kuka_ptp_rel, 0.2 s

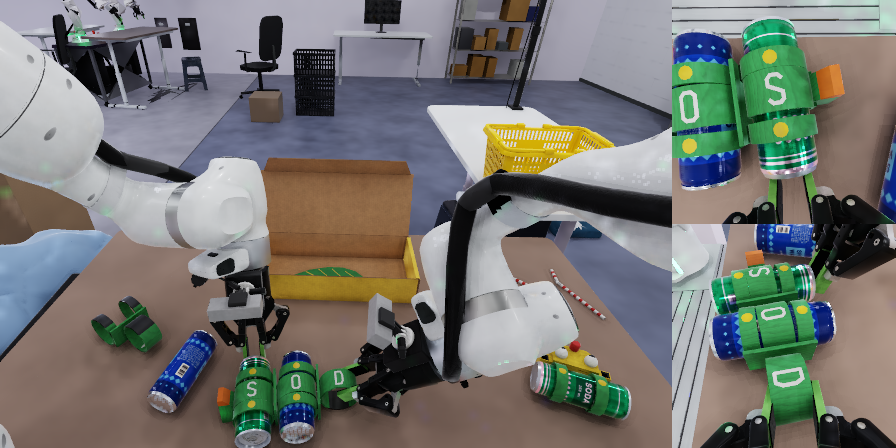R joints 50 -6 0 -156 121 152 -151, 267 -16 41, 10 78 -62, 99 -6 9, 34. L joints 16 2 -48 -138 -17 122 152, 318 148 36, -37 -7 -93, -18 98 0, 24. Camera -113 2 595, 84 1 -54, 2 -100 1

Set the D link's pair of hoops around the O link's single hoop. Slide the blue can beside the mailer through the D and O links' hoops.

R: PTP_REL {A1 -0.14, A2 0.16, A3 -0.10, A4 0.18, A5 -0.36, A6 -0.08, A7 0.18}
R: GRIP(48.0)
L: PTP_REL {A1 0.73, A2 -0.96, A3 0.45, A4 2.49, A5 0.78, A6 -3.24, A7 -0.21}
L: GRIP(23.5)
